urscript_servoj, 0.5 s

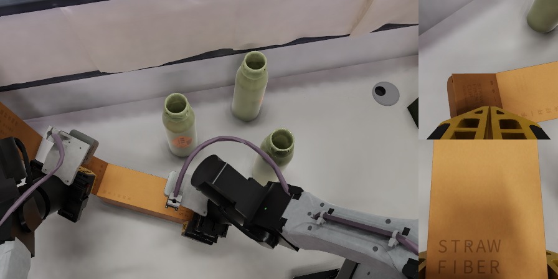R joints 48 80 31 -8 -9 -13, 191 20 40, 25 51 -83, 90 -44 0, 65. L joints 8 65 40 -39 26 39, 265 198 117, 47 -36 -81, -60 -80 1, 0. Camera 46 18 802, 34 -6 -94, -18 -98 0
servoj([0.8332, 1.4029, 0.5492, -0.1387, -0.1500, -0.2341]) # right
rq_move(78) # right
servoj([0.1389, 1.1288, 0.7052, -0.6810, 0.4473, 0.6742]) # left
rq_move(255) # left

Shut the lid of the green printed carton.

servoj([0.8355, 1.4116, 0.5502, -0.1575, -0.1413, -0.2354]) # right
rq_move(96) # right
servoj([0.3134, 1.2777, 0.6301, -0.5153, 0.6220, 0.8978]) # left
